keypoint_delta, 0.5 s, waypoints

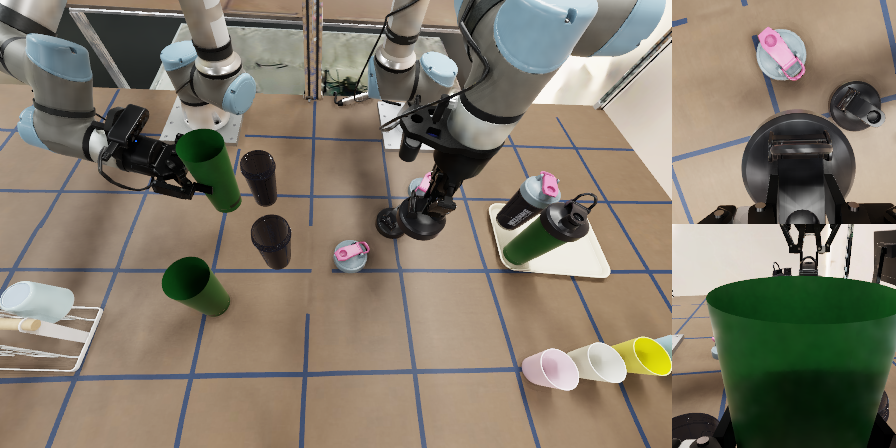R -217 475 384, 96 26 -8, -8 0 -100, 78. L 201 423 294, 0 100 0, 24 0 97, 31. Camera 709, 5 86 50, 100 -6 0

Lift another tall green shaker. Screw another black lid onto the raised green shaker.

R607428489487500498514500579 L441380525489500471510501530
